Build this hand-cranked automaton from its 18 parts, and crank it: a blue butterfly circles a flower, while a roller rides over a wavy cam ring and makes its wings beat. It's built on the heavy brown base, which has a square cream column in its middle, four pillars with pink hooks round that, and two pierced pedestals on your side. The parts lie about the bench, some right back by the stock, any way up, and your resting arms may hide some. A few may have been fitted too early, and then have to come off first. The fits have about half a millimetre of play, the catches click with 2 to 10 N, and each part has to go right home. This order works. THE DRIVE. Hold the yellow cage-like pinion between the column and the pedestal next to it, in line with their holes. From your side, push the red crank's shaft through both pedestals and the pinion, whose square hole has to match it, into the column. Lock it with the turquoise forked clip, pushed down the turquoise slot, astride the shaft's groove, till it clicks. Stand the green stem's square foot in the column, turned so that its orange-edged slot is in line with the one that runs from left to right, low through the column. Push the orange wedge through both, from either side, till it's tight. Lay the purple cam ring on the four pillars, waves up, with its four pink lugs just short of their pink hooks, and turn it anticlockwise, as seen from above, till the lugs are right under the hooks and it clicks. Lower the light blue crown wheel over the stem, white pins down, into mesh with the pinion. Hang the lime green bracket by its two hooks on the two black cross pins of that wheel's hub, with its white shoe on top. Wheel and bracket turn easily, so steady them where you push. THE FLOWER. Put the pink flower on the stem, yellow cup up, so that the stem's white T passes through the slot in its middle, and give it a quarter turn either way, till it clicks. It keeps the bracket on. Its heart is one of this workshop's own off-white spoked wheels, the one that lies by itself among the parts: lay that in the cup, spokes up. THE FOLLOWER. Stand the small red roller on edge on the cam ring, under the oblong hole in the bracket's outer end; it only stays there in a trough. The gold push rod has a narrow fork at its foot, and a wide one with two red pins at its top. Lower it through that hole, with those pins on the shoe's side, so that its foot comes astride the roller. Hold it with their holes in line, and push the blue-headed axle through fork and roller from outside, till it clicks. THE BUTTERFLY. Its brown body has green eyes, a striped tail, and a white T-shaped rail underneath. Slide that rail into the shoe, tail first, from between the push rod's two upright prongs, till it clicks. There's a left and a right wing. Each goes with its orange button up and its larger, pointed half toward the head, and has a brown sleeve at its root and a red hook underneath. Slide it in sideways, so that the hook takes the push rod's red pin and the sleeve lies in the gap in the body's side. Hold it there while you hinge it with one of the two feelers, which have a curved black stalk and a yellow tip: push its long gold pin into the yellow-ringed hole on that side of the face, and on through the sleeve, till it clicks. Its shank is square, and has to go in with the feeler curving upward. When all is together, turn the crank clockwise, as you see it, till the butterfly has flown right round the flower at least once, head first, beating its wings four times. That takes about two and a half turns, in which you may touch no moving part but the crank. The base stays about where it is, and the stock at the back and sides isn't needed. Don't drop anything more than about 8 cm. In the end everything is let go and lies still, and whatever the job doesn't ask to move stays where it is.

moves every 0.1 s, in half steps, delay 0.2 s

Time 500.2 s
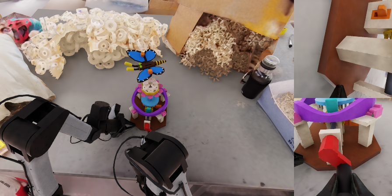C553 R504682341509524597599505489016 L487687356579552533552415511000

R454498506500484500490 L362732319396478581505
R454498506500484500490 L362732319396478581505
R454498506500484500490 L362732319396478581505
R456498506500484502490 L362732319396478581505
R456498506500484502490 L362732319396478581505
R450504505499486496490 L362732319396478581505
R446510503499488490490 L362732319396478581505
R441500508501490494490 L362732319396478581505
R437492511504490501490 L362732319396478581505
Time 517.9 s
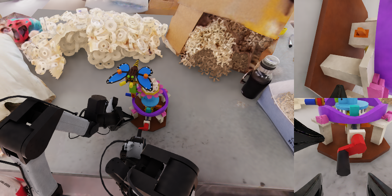C553 R492678335515523596599500485051 L485680363579549537550414508000

R499502535503498504500 L504550499489494506505
R495498523 L491568481478494513505
R492496515 L479592463467492521505
R487494512501496504500 L457628433450488533505
R489492512501496504500 L441658405435486541505
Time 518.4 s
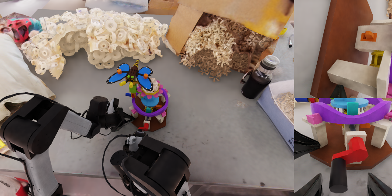C553 R494680341517524596599500483051 L486685364577551538551414510000

R489494512 L419686368421486553505
R491496509 L396720331404484566505
R493496507 L390728317400486566505
R495496505 L384736304394486569505
R496496503 L387726310398486568505
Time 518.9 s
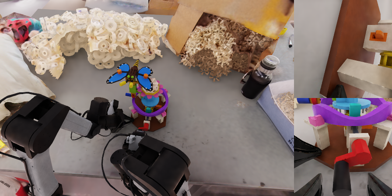C553 R493680342516523596599501484051 L485687363576553537552416513000

R498496502 L387724310398486568505
R498496500 L387724310398486568505
L387724310398486568505
L387724310398486568505
L387724310398486568505
L387726310398486568505
L387726310398486568505
L387724310398486568505
L387724310398486568505
L387724310398486568505
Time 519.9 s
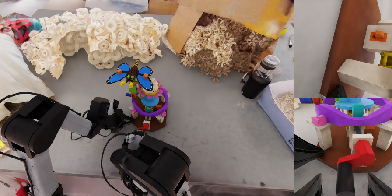C553 R493680342514524596599501485051 L485687363576553537552416513000

L387724310398486568505
L387724310398486568505
R502500500500500500491 L387724310398486568505
R502500500500500500491 L387724310398486568505
R502500500500500500482 L387724310398486568505
R502500500500500500482 L387724310398486568505
R502500500500500500482 L387726310398486568505
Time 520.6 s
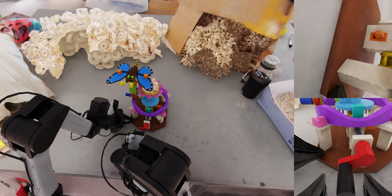C553 R493680342514524596599501485039 L485687363576553537552416513000

R502500500500500500482 L387724310398486568505
R502500500500500500485 L387724310398486568505
R500502500500498500488 L387724310398486568505
R500502500500500500493 L387724310398486568505
R500502500500500500493 L387724310398486568505
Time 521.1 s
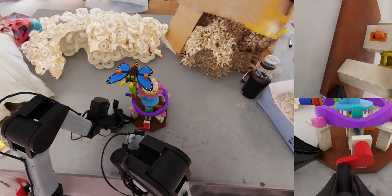C553 R493679342515523596599501485017 L485687363576553537552416513000

R500502500500500500493 L387726310398486568505
L387726310398486568505
L387724310398486568505
L387724310398486568505
L387724310398486568505
L387724310398486568505
L387724310398486568505
L387724310398486568505
R501476504507504505490 L387724310398486568505
R501452510514510510490 L387724310398486568505
R511446509513514506490 L387726310398486568505
R523440505510516501490 L387726310398486568505
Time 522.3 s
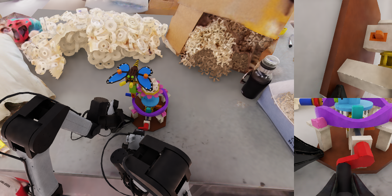C553 R493679343515523596599502485017 L485687363576553537552416513000

R537440503510520499490 L387724310398486568505
R553444501509524495490 L387724310398486568505
R564456497507528491490 L387724310398486568505
R574466494505530489490 L387724310398486568505
R582478491502530486490 L387724310398486568505
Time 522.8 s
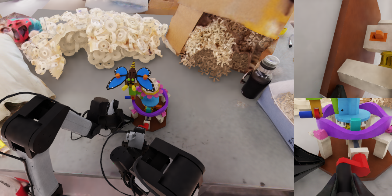C553 R494674343515523596599502484016 L485687363576553537552416513000

R587488488500528484490 L387724310398486568505
R587500486497526480490 L387724310398486568505
R589510484493526479490 L387724310398486568505
R579516485493524479490 L387724310398486568505
R573520486491522481490 L387724310398486568505
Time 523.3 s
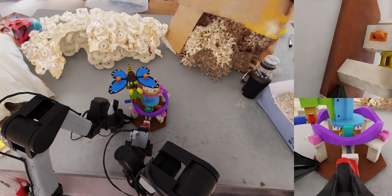C553 R497671342514523596599502485016 L485687363576553537552416513000

R503518494493500493490 L387726310398486568505
R435518499493476507490 L387724310398486568505
R445518499492482503490 L387724310398486568505
R464516499494490499490 L387726310398486568505
R522500497501514492490 L387724310398486568505
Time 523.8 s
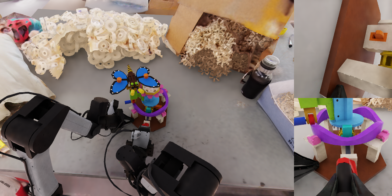C553 R497671342513523596599503486016 L485687363576553537552416513000

R574486496506534487490 L387724310398486568505
R587498490499534480490 L387724310398486568505
R596510481494532473490 L387724310398486568505
R596520479490528473490 L387724310398486568505
R594534477486524472490 L387724310398486568505
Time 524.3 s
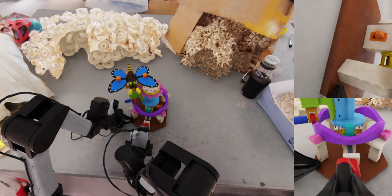C553 R497671342513523596599502486016 L485687363576553537552416513000

R588542476484520472490 L387724310398486568505
R589548474484520470490 L385724310398486568505
R586552476482518470490 L385724310398486568505
R577556475481516468490 L385724310398486568505
R571556476479518467490 L385724310398486568505
